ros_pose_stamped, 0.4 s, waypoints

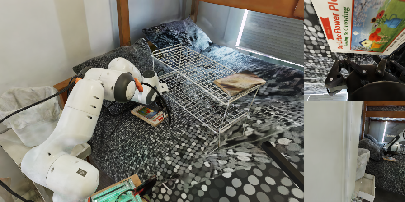R 605 483 10, 27 21 -94, -49 87 5, 88. Camera 67 -483 923, 36 70 -61, 89 -46 0
pose: {position: {x: 0.6048, y: 0.4834, z: 0.0098}, orientation: {x: -0.244, y: 0.954, z: 0.069, w: 0.160}}
gripper: {position: 0.0882}

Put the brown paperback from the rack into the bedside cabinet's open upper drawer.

pose: {position: {x: 0.5516, y: 0.4684, z: 0.0106}, orientation: {x: -0.357, y: 0.927, z: 0.064, w: 0.091}}
